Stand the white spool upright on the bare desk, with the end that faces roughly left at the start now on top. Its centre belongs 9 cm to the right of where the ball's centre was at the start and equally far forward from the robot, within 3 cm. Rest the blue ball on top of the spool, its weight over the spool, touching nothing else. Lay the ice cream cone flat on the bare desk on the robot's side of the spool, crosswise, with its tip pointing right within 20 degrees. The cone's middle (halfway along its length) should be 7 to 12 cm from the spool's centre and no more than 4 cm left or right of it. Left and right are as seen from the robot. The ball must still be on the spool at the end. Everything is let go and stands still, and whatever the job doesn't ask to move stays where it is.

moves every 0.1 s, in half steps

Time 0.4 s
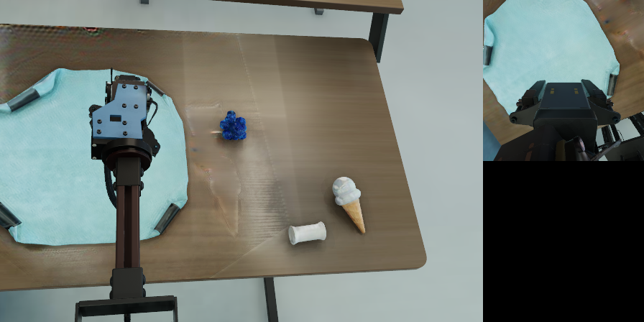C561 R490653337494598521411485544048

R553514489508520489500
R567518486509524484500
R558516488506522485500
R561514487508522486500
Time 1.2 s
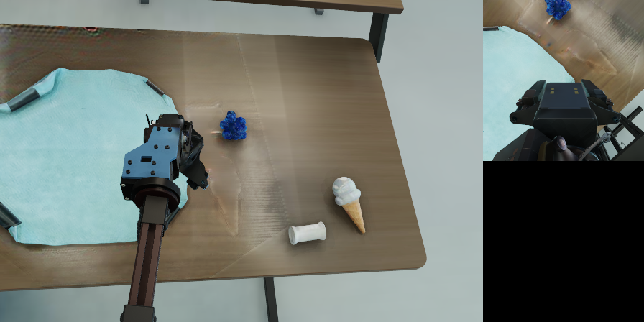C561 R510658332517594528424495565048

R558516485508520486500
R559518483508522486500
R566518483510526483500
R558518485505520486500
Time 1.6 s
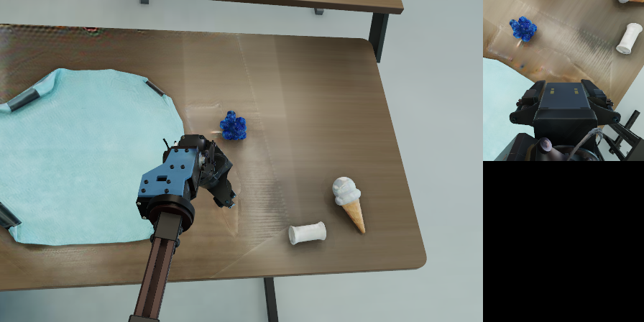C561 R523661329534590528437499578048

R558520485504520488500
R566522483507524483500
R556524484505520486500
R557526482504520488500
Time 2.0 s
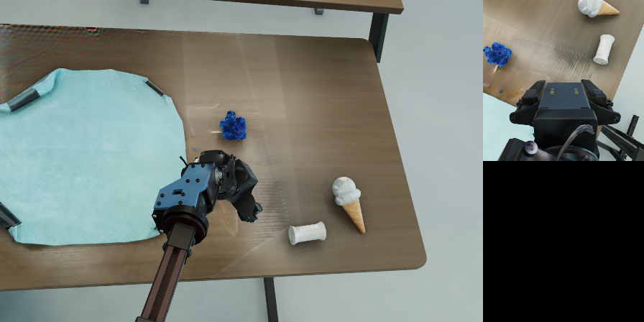C561 R534663326547584527450500586048

R562528483503522485500
R557528482501520488500
R548526485501516491500
R541520488503514492500
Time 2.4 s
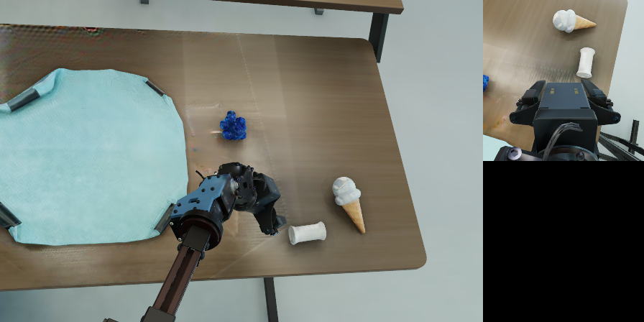C561 R544666324557579523462500593048

R534520487500512493500
R527516490499508494500
R522516494501506496500
R517514493
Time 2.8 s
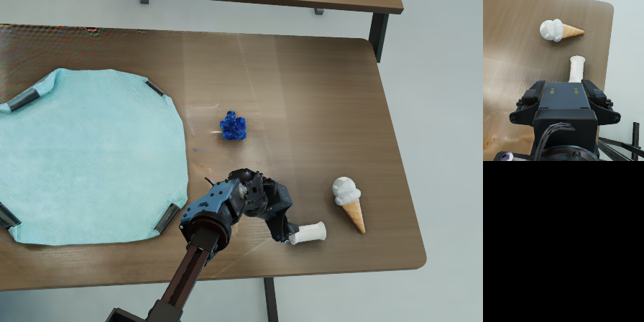C561 R549667322562576520469500595048

R515514493500502497500
R515514493500504497500
R516514494500504497500
R515514496500504497500
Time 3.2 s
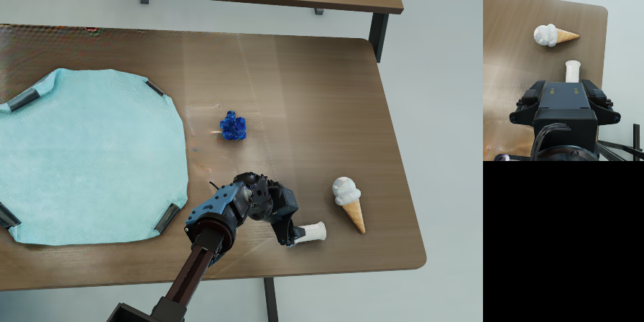C561 R552668321565574518473500596048

R510514497
R504512498
R500510500
R500510500
R500510500
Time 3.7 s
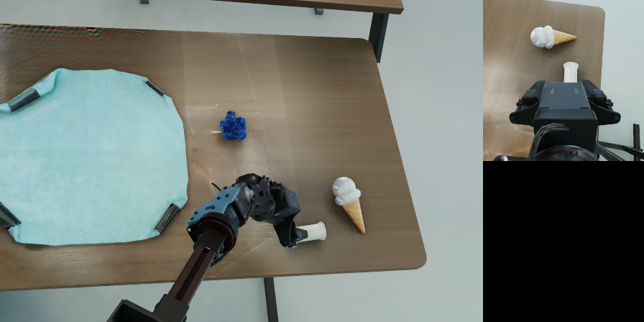C561 R553668321565574517474500597048

R500510500
R501508498
hold
hold
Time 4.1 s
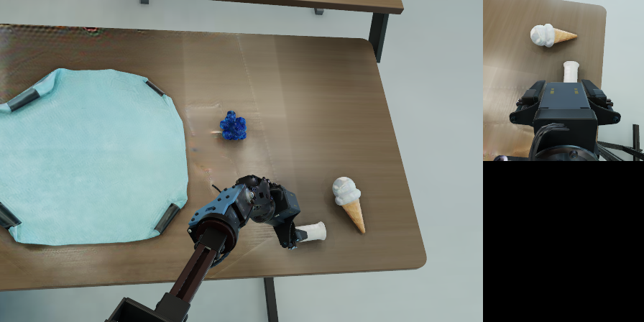C561 R553669321565574517473501596048

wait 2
R512508497501504498500
R525514493502508494500
R534526490502510494500
R534532490502510497500
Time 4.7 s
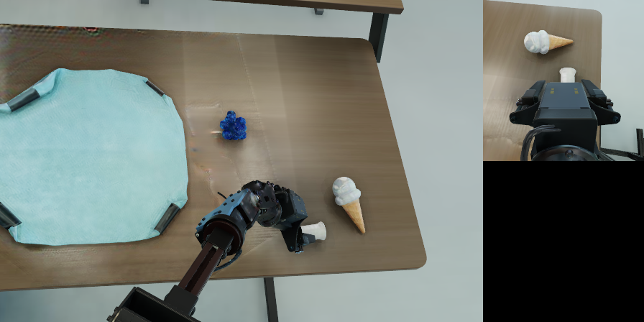C561 R558672321569571516478499597048

R531532491500508497500
R519518491
R510518497
R508518499
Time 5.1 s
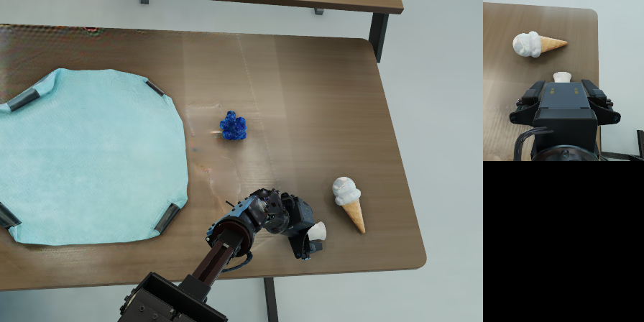C561 R562676320570570514480500598048

R508520499
R508518499
R507516500
R504510501
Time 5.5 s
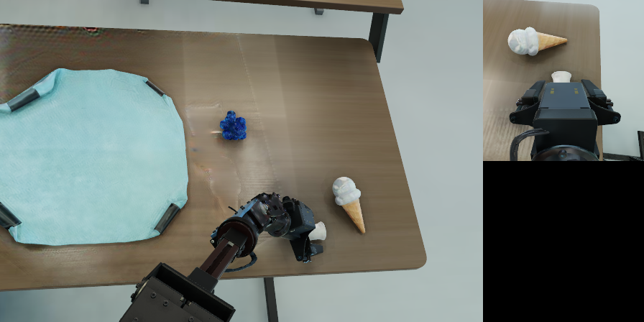C561 R563679320570570514480500598048

R504508501
R504510501
R504512501
R503506500
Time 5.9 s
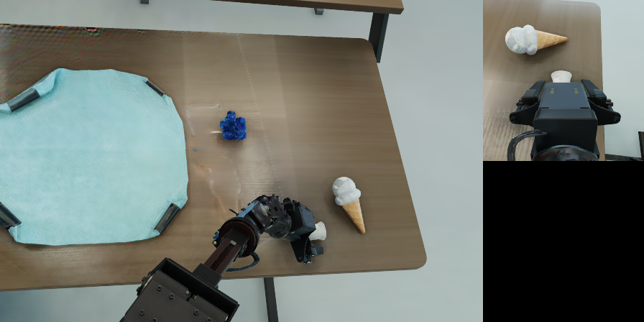C561 R564681320570570514481500598048

hold
hold
hold
hold
R500500500501500498464
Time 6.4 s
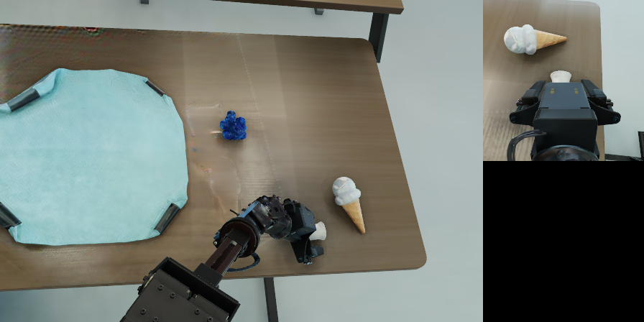C561 R564681320570570514481500598042

R500500500501500498464
R500500500502502501476
R500500500500502500486
R499500502500500500486
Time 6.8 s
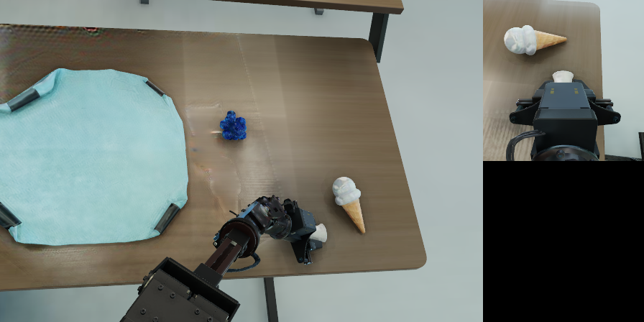C561 R564681320571569514481500598027

R500500500500500500486
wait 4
R502472504504506505490
R504444508507512510490
R503438517510514517490
R502438524512514521490
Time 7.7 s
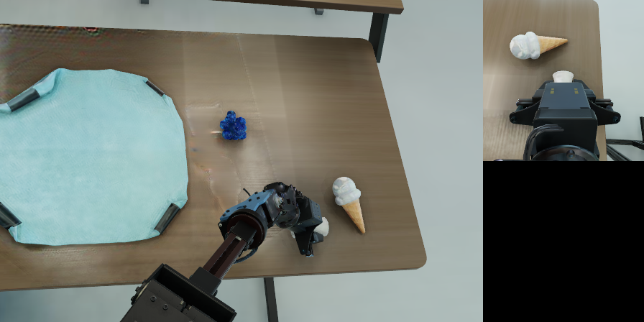C561 R563675322562577512487495599027

R499462529513516527490
R499480532512518528490
R497494535509518531490
R497506535507518532490
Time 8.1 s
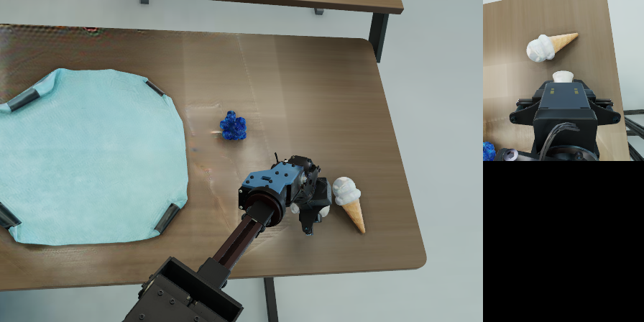C561 R562671328546588513501485599027

R497508535507516532490
R497506535508516533490
R497502535508518533490
R499502536508516530490
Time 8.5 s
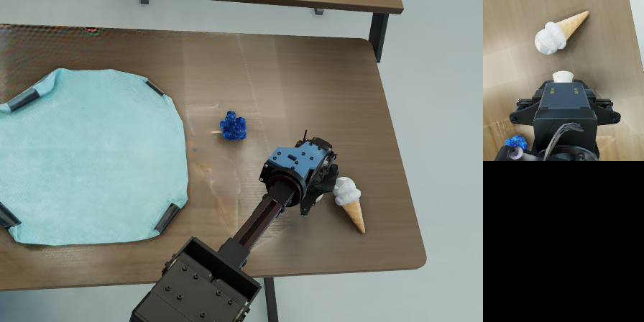C561 R561672336527595515517480597027

R498502538508516530490
R494504535508518533490
R496502536508518533490
R497502535509518531490
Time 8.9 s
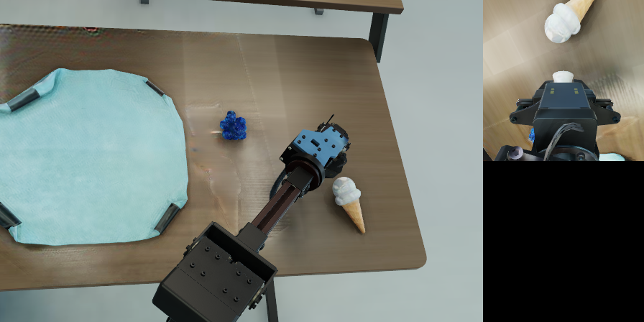C561 R559672343507598520531479593027

R499504536509520531490
R496504536508520533490
R496502536510518534490
R494504535510516534490
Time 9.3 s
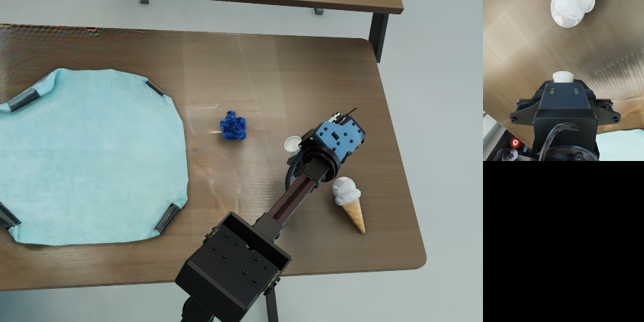C561 R558672350491596527545480587027

R497504535508518533490
R497504535508518533490
R497504535508516533490
R497502535508516533490
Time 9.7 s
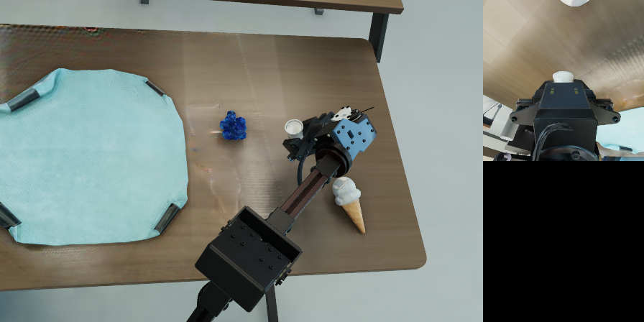C561 R557672357473589536559485580027

R497504535508516533490
R495504534508516533490
R495510534507516532490
R498514530509516529490
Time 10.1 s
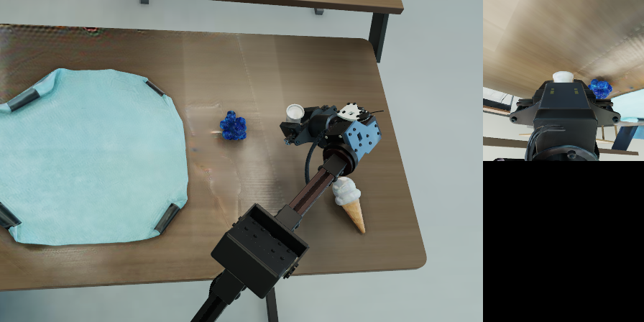C561 R556673365458578547571495571027

R500514517504508518490
R501518508500504510490
R501518506501504506490
R499518504501504506490
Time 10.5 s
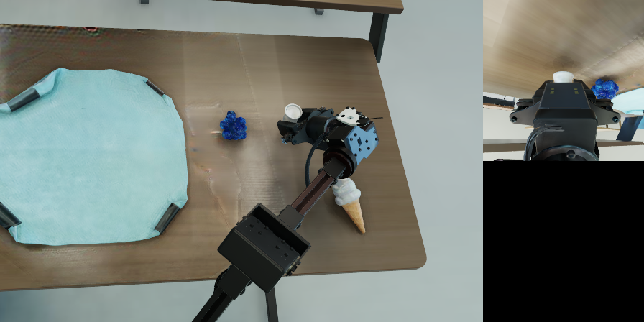C561 R556676367454574549573499569027

R499516504
R499516504502502504490
R499516502501502506490
R499516502502502504490
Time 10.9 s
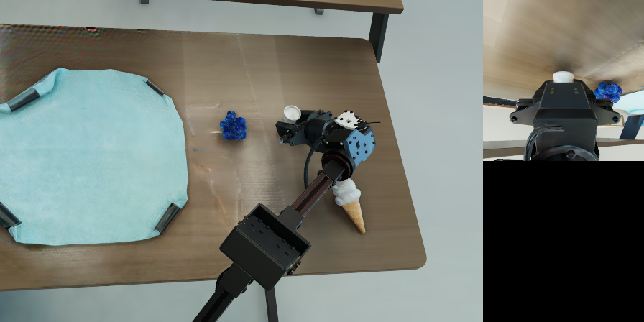C561 R556679368453573551574501567027

R499516502
R499508502
hold
hold
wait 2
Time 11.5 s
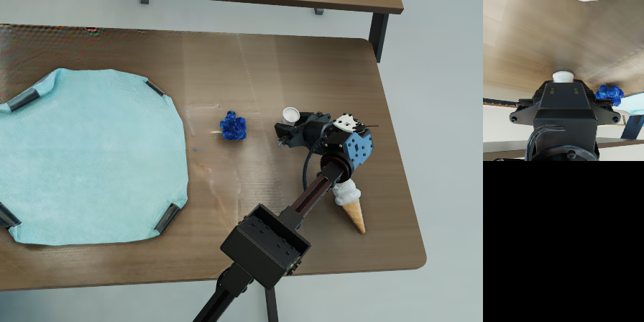C561 R556680368453572551575501567027

R500500500502500501522
R500500500500500503522
R500502500499500502517
hold
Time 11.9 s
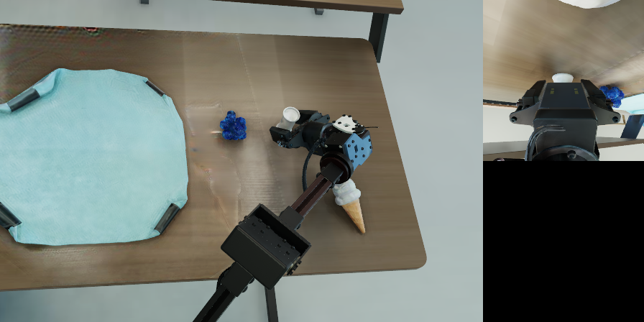C561 R555681368452571551575502567047

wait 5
R505480494500500497500
R510460490499500494500
R517446483
R522434476498500496500
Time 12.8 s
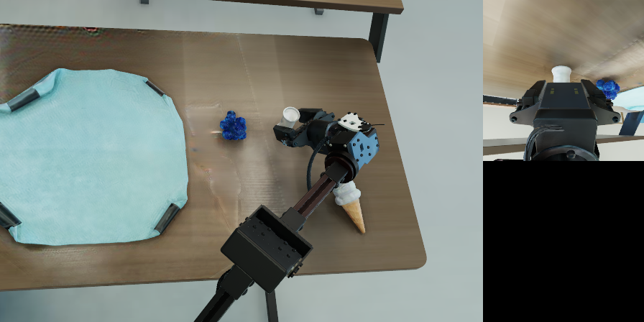C561 R557676366452572550574502567047

R527436473493504490500
R529446469488508486500
R527456470482510484500
R524462470477510481500
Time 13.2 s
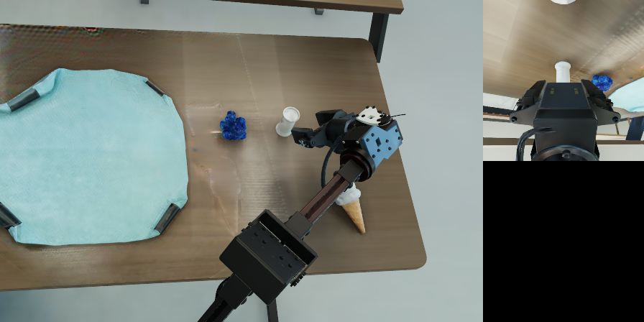C561 R562668360462581544578503562047

R523464472477510481500
R520466472480510480500
R515472479483508486500
R511476485490506490500
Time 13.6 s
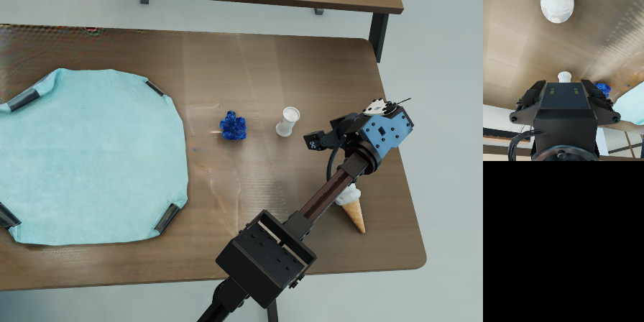C561 R566664356472590535582503557047

R505484494496502495500
R501492496
R500492497
R501494498
R500494497
R500492497
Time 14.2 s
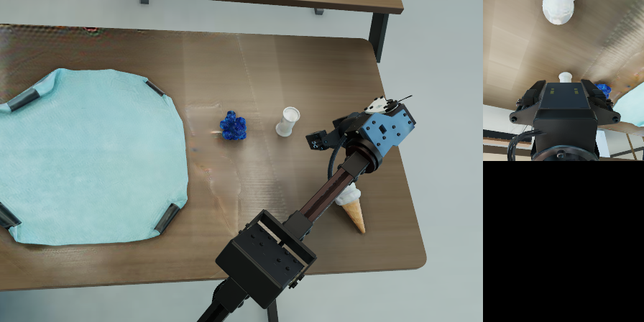C561 R566663355474591533583503556047

R501494498
hold
hold
hold
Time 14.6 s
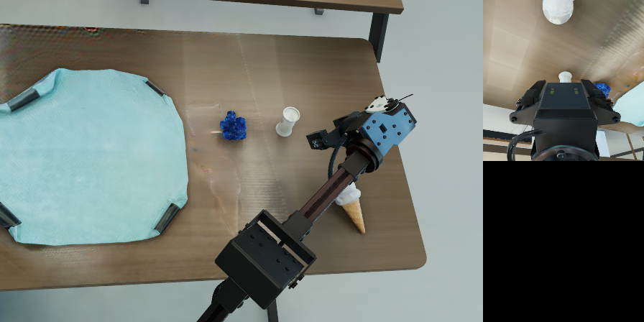C561 R566662355475591533583502556047

hold
R509508491498500496500
R516518482495502494500
R531524463487506488500
R543528450481508486500
